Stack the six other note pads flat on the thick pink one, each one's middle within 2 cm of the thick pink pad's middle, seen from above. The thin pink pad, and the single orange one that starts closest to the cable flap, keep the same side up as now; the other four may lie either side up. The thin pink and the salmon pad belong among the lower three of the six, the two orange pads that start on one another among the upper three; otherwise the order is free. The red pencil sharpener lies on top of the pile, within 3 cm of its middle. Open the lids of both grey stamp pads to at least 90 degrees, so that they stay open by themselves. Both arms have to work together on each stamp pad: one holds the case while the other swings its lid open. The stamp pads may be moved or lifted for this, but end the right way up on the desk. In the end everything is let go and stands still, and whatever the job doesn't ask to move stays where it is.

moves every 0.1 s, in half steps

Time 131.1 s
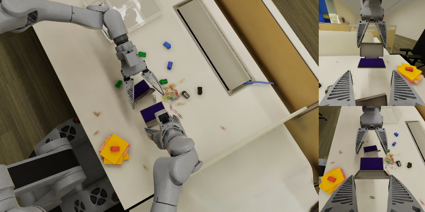C575 R501794309480588542591501542104e483712199 L489803334539538416409499458119e386727396

R490520497500490500500 L477460556
R481542490500482500500 L486474534
R473558488500474500500 L494488511
R466566486500472500500 L499494497
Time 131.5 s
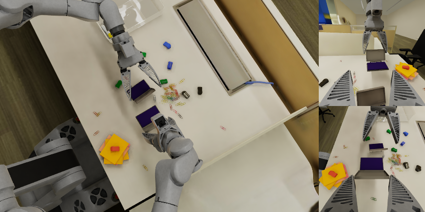C575 R497802307474589539585501553104e483715199 L487800340540539417410500457119e383724397

R465566488502472501500 L499494497
R466568486502472501500 L500494496
R469570486500474500500 L500494496
R478558490500482500500 L499496497
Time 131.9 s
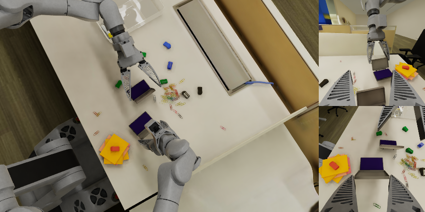C575 R491815304468588534574501567104e482720200 L487800340539538416410500457119e383724397

R486548497500490500500 L499496497
R494534499 Le509488500
R498524499 Le509488500
R502516501 L504496505
